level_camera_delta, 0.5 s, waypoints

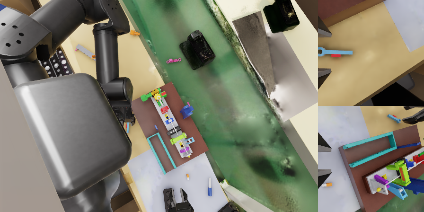R 74 823 -213, -8 80 60, 99 1 12, 29. L -158 907 83, -1 96 -26, -100 0 3, 50. Camera 973, 0 98 18, 100 0 0

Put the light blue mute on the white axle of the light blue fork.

R555500487498498499501 L500505496500502500499
